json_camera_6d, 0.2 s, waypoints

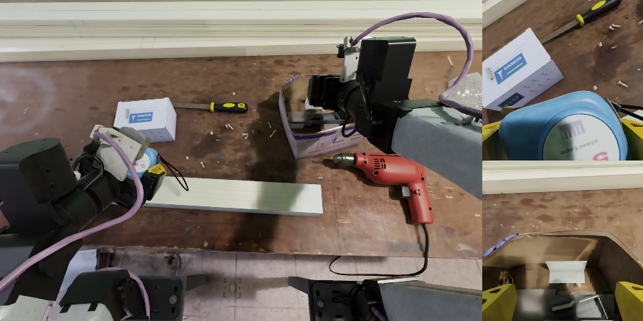R 206 -166 526, -1 -48 88, 100 -2 0, 71. L -198 -2 458, 22 -45 87, 87 49 4, 73. Camera 552, -3 -41 -91
{"right": {"position": [0.206, -0.166, 0.526], "rotation": [-0.016, -0.875, -0.484, 1.000, -0.019, 0.000], "gripper": 0.071}, "left": {"position": [-0.198, -0.002, 0.458], "rotation": [0.442, -0.746, -0.498, 0.871, 0.491, 0.037], "gripper": 0.073}}

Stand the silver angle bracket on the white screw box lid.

{"right": {"position": [0.202, -0.179, 0.551], "rotation": [-0.006, -0.841, -0.541, 1.000, -0.003, -0.006], "gripper": 0.070}, "left": {"position": [-0.212, 0.020, 0.467], "rotation": [0.390, -0.801, -0.454, 0.895, 0.446, -0.018], "gripper": 0.068}}
